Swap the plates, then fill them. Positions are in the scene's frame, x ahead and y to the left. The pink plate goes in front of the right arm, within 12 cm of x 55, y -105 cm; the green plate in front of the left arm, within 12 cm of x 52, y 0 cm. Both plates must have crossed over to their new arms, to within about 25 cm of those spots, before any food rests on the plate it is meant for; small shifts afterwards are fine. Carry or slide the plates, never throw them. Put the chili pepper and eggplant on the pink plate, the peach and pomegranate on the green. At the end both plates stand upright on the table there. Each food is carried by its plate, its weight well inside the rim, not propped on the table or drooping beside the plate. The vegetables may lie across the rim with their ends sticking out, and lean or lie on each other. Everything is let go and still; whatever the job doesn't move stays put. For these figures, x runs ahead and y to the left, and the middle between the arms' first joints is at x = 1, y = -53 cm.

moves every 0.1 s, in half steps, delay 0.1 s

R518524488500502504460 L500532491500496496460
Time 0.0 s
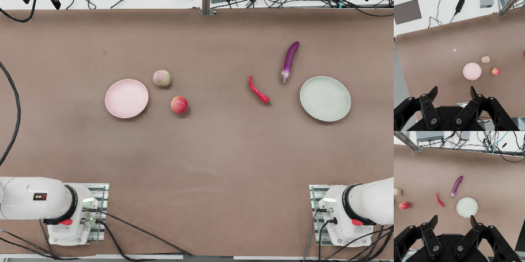C571 R618650412497600498600503507089e638593297 L389640399494600502598506482089e382589281

R534550478500504509460 L500564485500492489460
R561586461502508516460 L500614471500488480460
R578610443503510523462 L500646456501482474464
R588622425505510528478 L496664439500478470481
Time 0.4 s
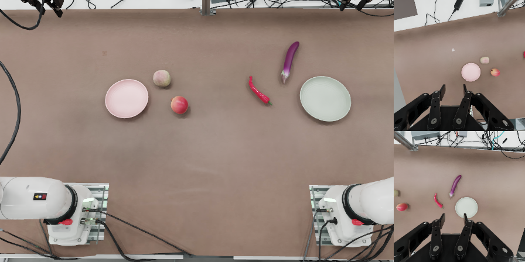C571 R625661411494600497600507503048e640592294 L390654399501600501599499485046e382589280

R589624413507510529485 L495666428502478470487
R584622410507510529500 L497662422502478470500
R579620410507510529500 L499658423505480469500
R575620415509510530500 L500656426505480469500
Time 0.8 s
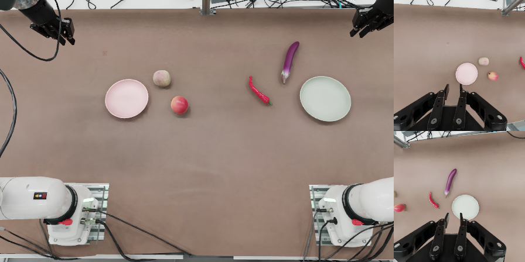C571 R641682401481598498598519497033e644589287 L390681392516599500599484497033e381588277

R576620422509512530500 L497656429505480469500
R576620427509512530500 L497654433504480471500
R577618429509512528500 L497654437504482471500
R577618434508512527500 L498658445502482470500
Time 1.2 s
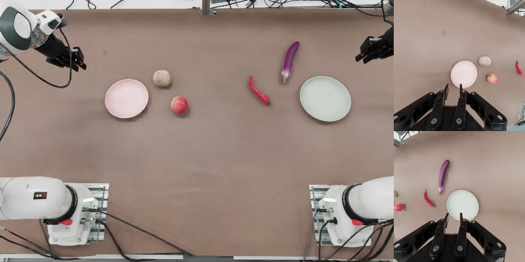C571 R653700391469595501595531492033e647589284 L390704385529596503596471506033e380588276

R581622442508512526500 L498664451502482470500
R580630448507512525500 L500664461501486478500
R582638453506512522500 L499664467500490485500
R572642460505510518500 L508630482501494494500
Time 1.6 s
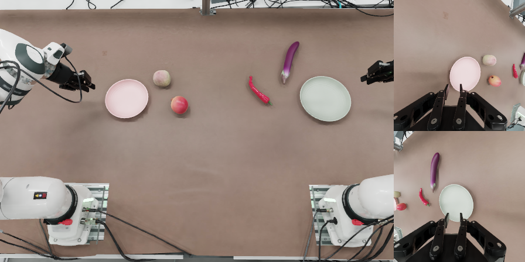C571 R667721379455589506588545487033e651591291 L390731376543590507589457515033e379590286

R563644467504508511500 L516600494
R533622484502504505500 L518556504
R507596499 L517520510
R495554511 L511500514
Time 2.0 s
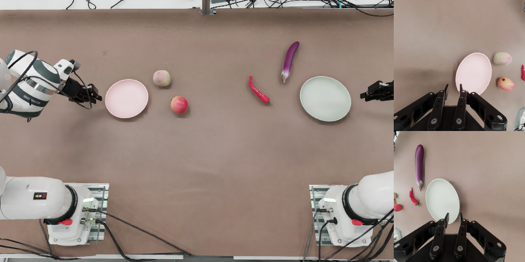C571 R674741372451587507585550484033e653596303 L391745373543590506589457517033e379594297

R493520521 L507492514
R497500523509500500500 L506492511
R499492522509502500500 L505494509
R499492517508502501500 L504494506
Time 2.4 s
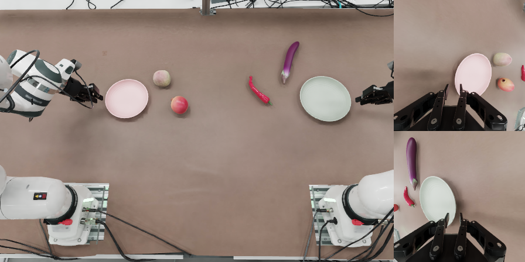C571 R674744373451587506586549484033e654598307 L392744374543590507588456516033e379594298

R498494514506502501500 L503496503
R497494512 L504496502
R497496507
R498496504
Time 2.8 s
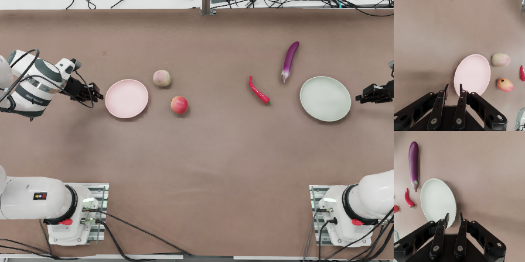C571 R674744375451587508585550484033e654598307 L392744375544590508588456516033e379594298

R497496501
R498496499
R498496499
R499496497
R501496498
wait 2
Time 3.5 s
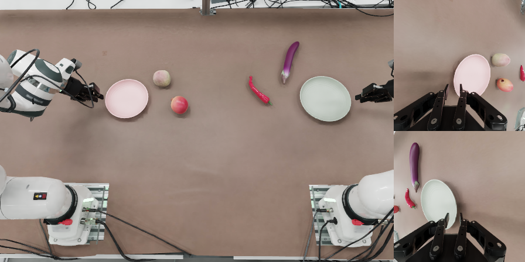C571 R674744375451587509585550485033e654598307 L392744375544590508588456516033e379594297

hold
R497500497
R497500497
R497500497
R497500497
R497500497
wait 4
R490520502 L509522500
R481540503 L517542501
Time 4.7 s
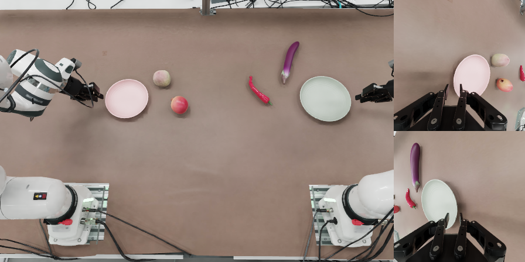C571 R673743375451587509585550484033e653598307 L392743375544590508588455516033e379594298

R475556507 L523560502
R475570507 L524576504
R482572507 L520578504
R489570506 L516572509
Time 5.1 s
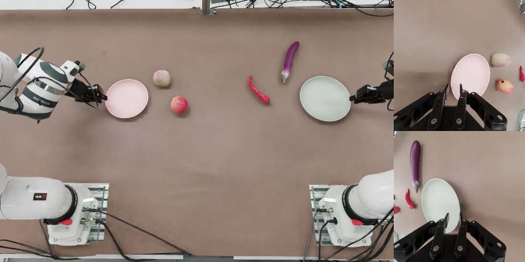C571 R668747375450586510585551485033e653599309 L396747375544589509588455516033e380595300

R499554506 L509554515
R505538509 L503540519
R509526510 L499530517
R510520513 L499524517
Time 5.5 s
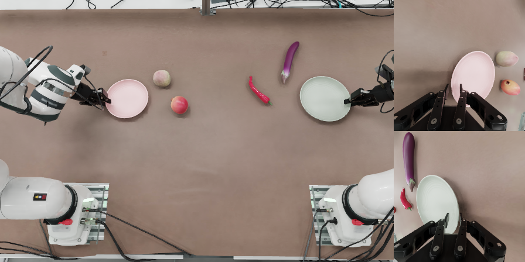C571 R666752374450586509585550484033e653601312 L398753374544590508588456516033e381598305

R510520513501498498467 L498522514498502499467
R510520513501498498467 L499522513498502499467
R510520513501500498468 L500522511498502499469
R507518510498500499485 L499520508498502499487
